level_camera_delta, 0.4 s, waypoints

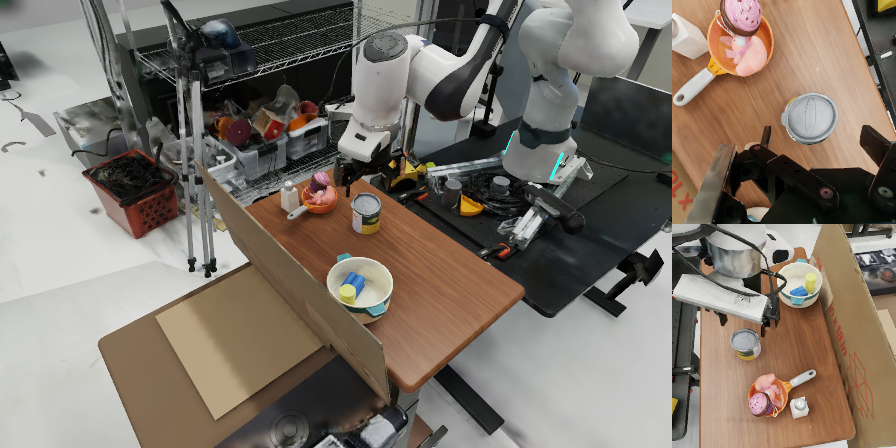R 69 550 743, -3 98 21, 97 -2 23, 89. Camera 655, 0 66 75, 100 0 0

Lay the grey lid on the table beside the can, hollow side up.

R499544509500502501500
